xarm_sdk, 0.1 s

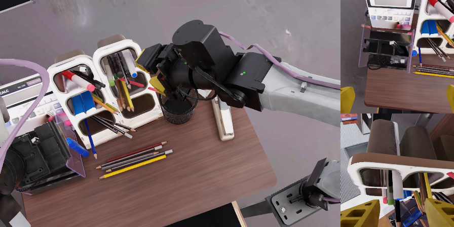R 375 19 188, 62 52 -59, -53 -28 -80, 47. L 272 275 306, 46 0 -89, 1 -100 1, 94. Camera 72 113 793, 31 -15 -94, -43 -90 0
right.set_servo_cartesian([374.7, 19.5, 188.0, -126.4, 6.1, -54.2])
right.set_gripper_position(421)
left.set_servo_cartesian([272.5, 275.2, 305.6, 179.2, -27.3, 1.2])
left.set_gripper_position(850)

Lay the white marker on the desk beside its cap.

right.set_servo_cartesian([377.7, 21.8, 193.0, -125.5, 5.9, -54.1])
right.set_gripper_position(419)
